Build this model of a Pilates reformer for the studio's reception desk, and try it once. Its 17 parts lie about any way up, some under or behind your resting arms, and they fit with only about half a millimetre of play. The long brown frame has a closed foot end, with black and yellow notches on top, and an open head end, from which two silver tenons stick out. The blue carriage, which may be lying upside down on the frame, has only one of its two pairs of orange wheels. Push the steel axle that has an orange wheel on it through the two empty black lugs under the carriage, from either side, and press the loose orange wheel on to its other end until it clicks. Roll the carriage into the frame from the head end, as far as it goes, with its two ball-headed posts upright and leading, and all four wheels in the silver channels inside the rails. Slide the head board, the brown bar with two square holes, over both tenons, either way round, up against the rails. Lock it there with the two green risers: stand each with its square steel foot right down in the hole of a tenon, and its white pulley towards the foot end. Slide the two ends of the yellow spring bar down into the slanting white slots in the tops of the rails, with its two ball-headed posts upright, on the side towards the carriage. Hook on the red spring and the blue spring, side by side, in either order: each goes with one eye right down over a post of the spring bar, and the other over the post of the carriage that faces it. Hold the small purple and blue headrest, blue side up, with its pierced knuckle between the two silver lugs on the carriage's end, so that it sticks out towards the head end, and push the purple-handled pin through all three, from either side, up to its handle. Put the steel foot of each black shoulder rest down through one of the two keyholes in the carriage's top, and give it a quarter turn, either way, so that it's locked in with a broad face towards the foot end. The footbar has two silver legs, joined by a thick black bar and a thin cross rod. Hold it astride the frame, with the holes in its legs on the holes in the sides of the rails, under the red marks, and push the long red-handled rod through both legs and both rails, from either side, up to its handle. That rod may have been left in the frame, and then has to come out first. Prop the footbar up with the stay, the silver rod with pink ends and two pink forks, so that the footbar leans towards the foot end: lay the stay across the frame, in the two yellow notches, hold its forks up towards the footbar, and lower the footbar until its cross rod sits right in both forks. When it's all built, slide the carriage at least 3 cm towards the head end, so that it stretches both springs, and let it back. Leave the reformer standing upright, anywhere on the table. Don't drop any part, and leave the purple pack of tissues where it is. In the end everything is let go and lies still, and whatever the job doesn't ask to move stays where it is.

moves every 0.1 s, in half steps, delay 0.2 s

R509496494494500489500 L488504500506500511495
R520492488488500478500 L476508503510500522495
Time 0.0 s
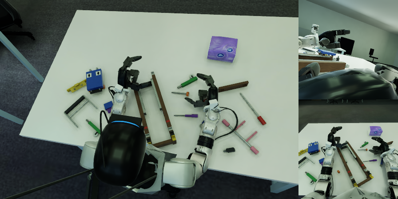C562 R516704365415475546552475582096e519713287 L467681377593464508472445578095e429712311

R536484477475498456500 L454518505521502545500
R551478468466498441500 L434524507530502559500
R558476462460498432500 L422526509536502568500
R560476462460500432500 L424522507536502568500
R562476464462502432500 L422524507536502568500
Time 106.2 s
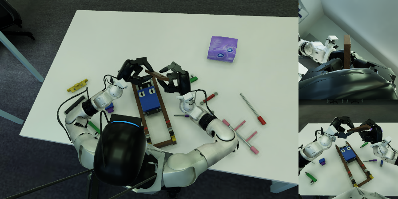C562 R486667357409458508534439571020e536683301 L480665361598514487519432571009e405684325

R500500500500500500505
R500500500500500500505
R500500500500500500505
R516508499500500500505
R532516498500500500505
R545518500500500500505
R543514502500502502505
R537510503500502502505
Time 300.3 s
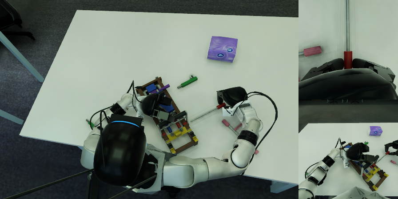C562 R546719348468595506458480589013e543685284 L493695320575546453518417447016e427701324

R496500499503500495491
hold
hold
hold
R504502499
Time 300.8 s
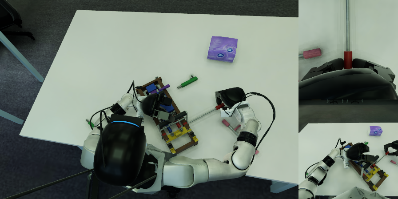C562 R545719348469595506457480588013e543685283 L493695320575546453519417448016e427701324

hold
hold
hold
hold
hold
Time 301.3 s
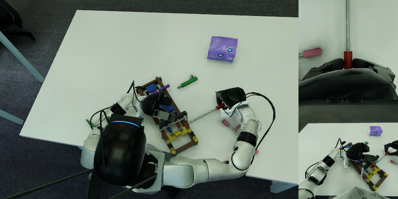C562 R545719348470595507457480588013e543685283 L494695320575546453519417448016e427701324

R498500500
R498500498500500502491
hold
R498498498
R496498499
R494498499
R494498501
R496496501
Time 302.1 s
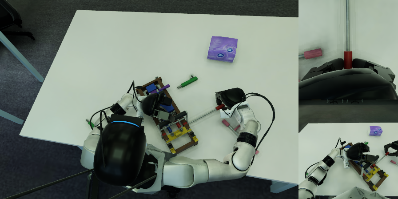C562 R545720347470595506457481588013e543685282 L494695320575546453519417448016e427701324

R498498500
R496498499
R496498501
R496498501
R496498501
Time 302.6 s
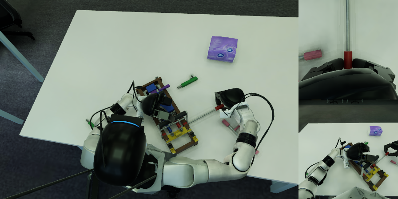C562 R544720347470595506457481588013e543685282 L494695320575546453519417448016e427701324

R496498499
R496498499
hold
R498500498
hold
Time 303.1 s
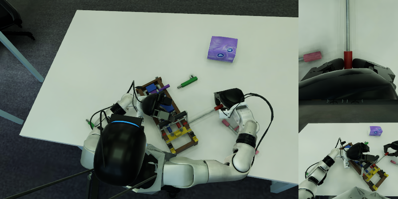C562 R543719347470595507457480588013e544685281 L494695320575546453519417448016e427701324

R498500498
hold
R498500498
R498500498
R496500499
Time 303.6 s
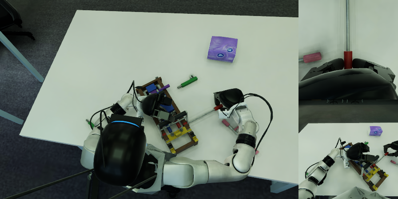C562 R543719346470595507457480588013e544685281 L494695320575546453519417448016e427701324

hold
R496500499
R496500499
R496500499
R496498499
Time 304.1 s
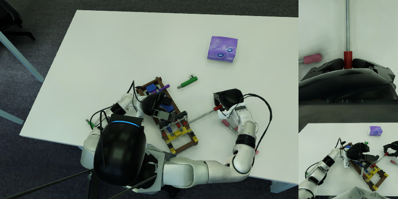C562 R543720346470595507457480588013e544685280 L494695320575546453519417448016e427701324

R496498499
R496500499
R493500497
R493500497
R491498498
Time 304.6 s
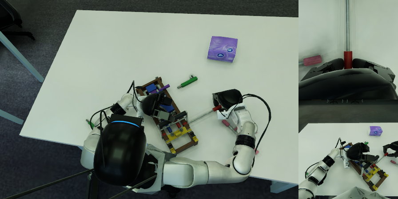C562 R542720346469595507457480588013e544685279 L494695320575546453519417448016e427701324

R491498498
R489500496
R487500496
R489500496
R489498494
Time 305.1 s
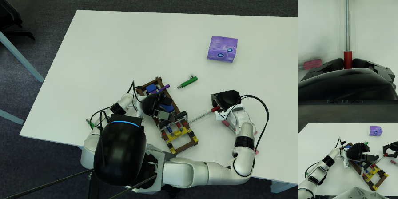C562 R540720345469595507457480588013e544685278 L494695320575546453519417448016e427701324

R487498494
R491498498
R496500499
hold
hold
